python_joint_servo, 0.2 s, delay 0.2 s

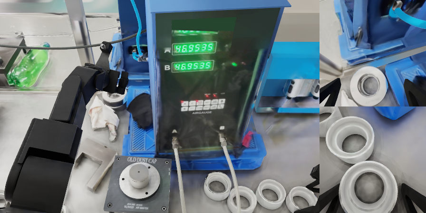R joints -6 43 2 -80 -39 60 44, 385 -334 22, 38 53 -76, 82 -58 0, 85. L joints 57 -9 -15 34 17 -17 -39, 739 195 122, 73 -23 -64, -31 -95 -1, 90. Camera 11 21 762, 69 3 -72, 3 -100 -1
right.servo_j([-0.113, 0.756, 0.039, -1.399, -0.679, 1.047, 0.767])
right.gripper.move(0.085)
left.servo_j([0.996, -0.157, -0.262, 0.592, 0.295, -0.305, -0.681])
left.gripper.move(0.090)

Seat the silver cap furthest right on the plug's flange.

right.servo_j([-0.111, 0.746, 0.036, -1.400, -0.680, 1.049, 0.763])
right.gripper.move(0.039)
left.servo_j([0.782, -0.246, -0.155, 1.163, 0.383, -0.220, -1.034])
left.gripper.move(0.095)
